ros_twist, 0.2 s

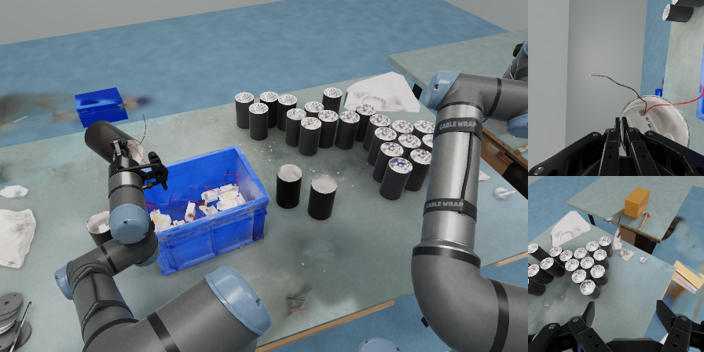R 344 -709 574, 36 -46 -81, -83 -56 -4, 88. L 658 220 486, 100 -2 -5, -5 -7 -100, 7. Camera -164 113 1103, 66 -24 -71, -34 -94 0

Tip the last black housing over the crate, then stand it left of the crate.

right_twist: {linear: {x: 0.000, y: 0.000, z: 0.000}, angular: {x: 0.00, y: 0.00, z: 0.00}}
right_gripper: {position: 0.088}
left_twist: {linear: {x: -0.061, y: 0.166, z: -0.072}, angular: {x: -0.80, y: 0.81, z: 0.33}}
left_gripper: {position: 0.000}
